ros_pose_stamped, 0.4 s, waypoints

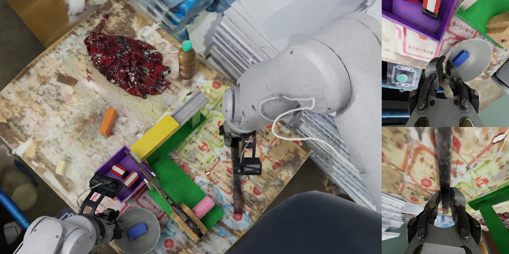R 361 -263 22, 0 0 -100, 63 78 0, 20. L 377 116 51, 1 -33 -94, -85 -50 17, 2. Camera 205 23 998, 25 -21 -95, -64 -77 0
right_pose: {position: {x: 0.3606, y: -0.2626, z: 0.0218}, orientation: {x: 0.333, y: 0.943, z: 0.000, w: 0.001}}
right_gripper: {position: 0.0201}
left_pose: {position: {x: 0.3772, y: 0.1162, z: 0.0507}, orientation: {x: 0.862, y: -0.478, z: 0.085, w: 0.144}}
left_gripper: {position: 0.0022}

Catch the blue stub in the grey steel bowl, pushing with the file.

right_pose: {position: {x: 0.3607, y: -0.2616, z: 0.0130}, orientation: {x: 0.334, y: 0.942, z: 0.001, w: 0.000}}
right_gripper: {position: 0.0000}
left_pose: {position: {x: 0.3771, y: 0.1163, z: 0.0506}, orientation: {x: 0.862, y: -0.478, z: 0.086, w: 0.144}}
left_gripper: {position: 0.0000}
